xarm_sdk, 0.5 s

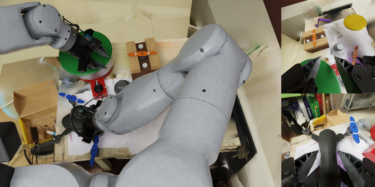R 302 39 23, 23 59 -77, 93 -36 0, 56. L 472 -59 136, 2 -53 -85, -97 19 -14, 39. Camera -19 -193 876, 44 3 -90, -8 -99 -7
right.set_servo_cartesian([302.0, 39.0, 23.5, 180.0, -39.3, 68.8])
right.set_gripper_position(573)
left.set_servo_cartesian([472.0, -58.6, 136.4, -170.9, -30.9, -105.6])
left.set_gripper_position(398)

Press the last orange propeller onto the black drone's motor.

right.set_servo_cartesian([301.8, 39.3, 23.5, 180.0, -39.3, 68.9])
right.set_gripper_position(417)
left.set_servo_cartesian([521.2, -172.1, 116.1, -167.4, -32.3, -97.5])
left.set_gripper_position(334)
